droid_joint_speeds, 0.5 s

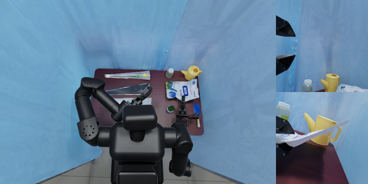R joints 37 -4 -15 -108 -82 -2 10, 359 -400 51, 96 -19 -21, -27 -33 -90, 18. L joints -82 26 -114 -154 44 83 76, 327 -81 327, 74 -68 1, -5 -7 -100, 42. Camera -21 -2 1287, 32 1 -95, 3 -100 0

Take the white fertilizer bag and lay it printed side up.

[0.00, 0.00, 0.00, 0.03, 0.00, -0.01, 0.04, 0.61, 0.00, 0.00, 0.00, 0.00, 0.00, 0.00, 0.00, 0.61]
